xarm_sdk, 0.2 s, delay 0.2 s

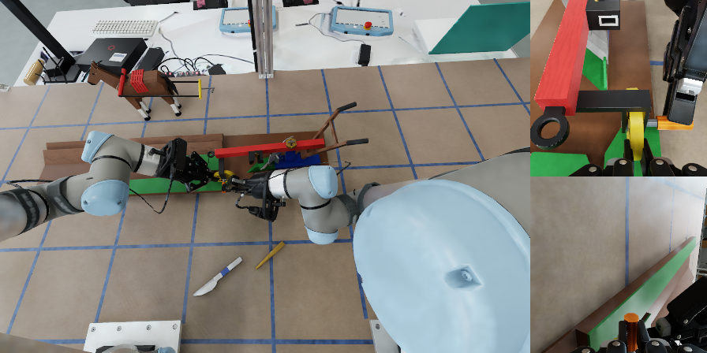R 469 127 65, 18 85 -50, 0 51 86, 12. L 509 170 61, 4 -71 -71, -100 -5 0, 11. Camera 219 -14 696, 41 3 -91, -2 -100 -5
right.set_servo_cartesian([469.0, 127.2, 65.4, 120.1, 5.2, 171.1])
right.set_gripper_position(117)
left.set_servo_cartesian([508.9, 170.4, 60.6, 179.8, -45.0, -86.7])
left.set_gripper_position(102)

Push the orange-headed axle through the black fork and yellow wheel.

right.set_servo_cartesian([475.8, 126.6, 64.3, 120.1, 5.6, 171.1])
right.set_gripper_position(2)
left.set_servo_cartesian([507.6, 170.5, 59.7, 179.5, -45.0, -86.6])
left.set_gripper_position(2)
